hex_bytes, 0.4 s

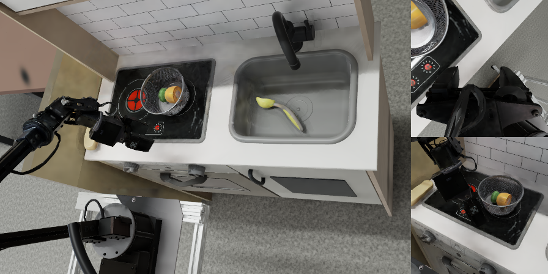R -441 605 258, 46 88 -12, 56 -40 -73, 56. Camera 700, -42 84 33, 89 45 0

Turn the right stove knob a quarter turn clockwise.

6AE8E28936B39754B700A
